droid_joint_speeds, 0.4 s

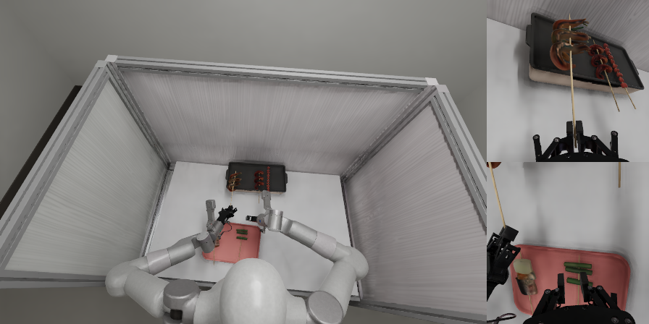R joints 55 35 -71 -110 142 17 -69, 379 11 147, 22 39 -89, 0 -92 -40, 20. L joints -29 57 74 -118 -89 -16 35, 438 121 125, 82 -33 -47, -7 -86 50, 4. Camera 77 45 1312, 48 2 -88, 8 -100 2

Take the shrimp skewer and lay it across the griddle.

[-0.16, 0.11, -0.09, -0.25, -0.08, -0.13, 0.01, 0.71, 0.04, 0.22, -0.13, 0.14, -0.42, 0.02, -0.51, 1.00]
